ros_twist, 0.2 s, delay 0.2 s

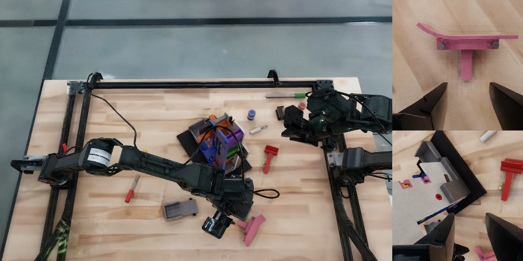R 60 -243 219, 14 57 -81, -16 -79 -59, 28. L -130 -95 60, -26 -43 -87, -86 51 1, 37. Camera -310 11 1041, 43 1 -90, 0 -100 -1

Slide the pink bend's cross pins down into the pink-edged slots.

right_twist: {linear: {x: 0.000, y: 0.000, z: 0.000}, angular: {x: 0.00, y: 0.00, z: 0.00}}
right_gripper: {position: 0.028}
left_twist: {linear: {x: -0.019, y: -0.021, z: -0.037}, angular: {x: 0.03, y: -0.05, z: 0.03}}
left_gripper: {position: 0.037}
